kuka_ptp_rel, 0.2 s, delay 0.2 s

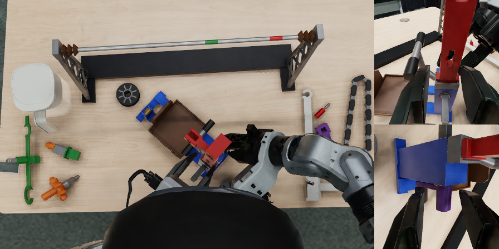R joints -24 -35 29 12 -55 -43 32, 207 -51 83, 15 68 -72, 49 58 65, 33. L joints -7 43 -69 -9 -16 -21 30, 170 -4 132, 76 -61 -24, -62 -78 1, 30. Camera 109 20 821, 18 0 -98, 2 -100 0

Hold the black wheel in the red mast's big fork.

R: PTP_REL {A1 0.37, A2 -0.94, A3 -0.55, A4 -0.78, A5 1.26, A6 -0.38, A7 0.71}
R: GRIP(34.1)
L: PTP_REL {A1 1.77, A2 1.29, A3 0.20, A4 -0.58, A5 1.61, A6 -0.42, A7 2.38}
L: GRIP(31.2)
